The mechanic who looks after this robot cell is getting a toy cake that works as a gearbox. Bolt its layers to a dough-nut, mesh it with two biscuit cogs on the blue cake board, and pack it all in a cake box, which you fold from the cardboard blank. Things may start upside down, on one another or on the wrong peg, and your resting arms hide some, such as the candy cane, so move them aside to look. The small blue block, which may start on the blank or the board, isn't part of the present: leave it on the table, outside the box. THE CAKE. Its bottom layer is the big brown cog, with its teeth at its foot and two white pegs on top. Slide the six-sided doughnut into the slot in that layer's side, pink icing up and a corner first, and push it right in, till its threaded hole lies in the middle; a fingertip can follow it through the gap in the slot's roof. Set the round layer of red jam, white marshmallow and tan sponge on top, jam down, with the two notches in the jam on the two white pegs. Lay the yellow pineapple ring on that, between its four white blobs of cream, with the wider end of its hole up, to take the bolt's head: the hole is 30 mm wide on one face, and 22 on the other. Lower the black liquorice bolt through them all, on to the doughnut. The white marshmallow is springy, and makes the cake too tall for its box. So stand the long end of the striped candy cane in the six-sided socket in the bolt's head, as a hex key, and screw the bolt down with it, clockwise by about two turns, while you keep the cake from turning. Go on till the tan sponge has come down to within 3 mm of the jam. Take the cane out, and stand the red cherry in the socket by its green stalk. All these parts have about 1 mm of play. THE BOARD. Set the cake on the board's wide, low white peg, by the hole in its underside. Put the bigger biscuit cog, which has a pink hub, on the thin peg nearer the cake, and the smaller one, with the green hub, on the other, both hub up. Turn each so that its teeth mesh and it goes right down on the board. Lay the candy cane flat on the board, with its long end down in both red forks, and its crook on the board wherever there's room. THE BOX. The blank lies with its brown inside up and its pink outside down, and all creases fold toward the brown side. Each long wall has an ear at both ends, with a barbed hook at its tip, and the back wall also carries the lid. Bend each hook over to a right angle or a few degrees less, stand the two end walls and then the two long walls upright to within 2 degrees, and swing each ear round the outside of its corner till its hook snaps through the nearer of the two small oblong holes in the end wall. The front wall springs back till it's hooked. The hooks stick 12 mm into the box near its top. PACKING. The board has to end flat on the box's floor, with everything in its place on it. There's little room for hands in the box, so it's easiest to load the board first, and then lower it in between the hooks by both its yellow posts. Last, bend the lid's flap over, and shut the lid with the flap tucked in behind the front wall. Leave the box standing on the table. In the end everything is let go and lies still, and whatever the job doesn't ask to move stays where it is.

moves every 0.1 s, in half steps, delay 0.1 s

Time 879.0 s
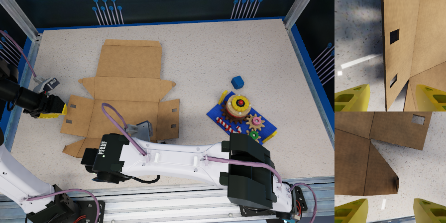C565 R490655286532588534589460520045 L406661321552585495585448497045

R524496505502508492500 L507506514506496496500
R524496505502508492500 L505506514506494496500
R524496503502508492500 L505506514506494496500
R524496503502508492500 L505506514506496496500
R524496503502508492500 L505506512506496496500
R524496505502508492500 L505508512506496496500
R524496503502508492500 L505506512506496496500
R522496503502508492500 L505506512506496496500
R520496503502508494500 L505506512506496496500
R520496505500508494500 L505506512506496496500
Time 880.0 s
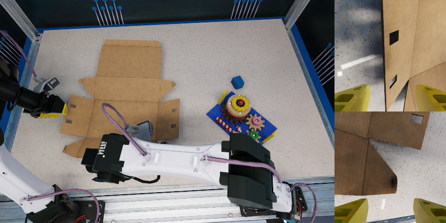C565 R491655286533588534589459520045 L406661321552585495585448497045

R518498505500508494500 L505506512506496496500
R518496505500506494500 L505506510504496498500
R518496505500506494500 L502506508
R518498505500506494500 L500504506
R518498505500506494500 L500502504
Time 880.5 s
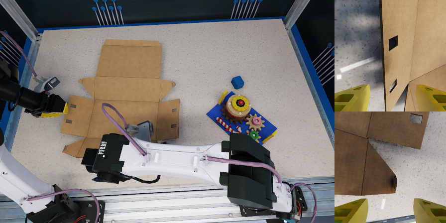C565 R491655286533588534589459519045 L406661323553585498585447496045

R518498503500506494500
R518496505500506494500
R518498505500506494500
R518498505500506494500
R518498505500506494500
R518496505500506494500
R518498505500506494500
R516498503500506494500
R514498503502506496500
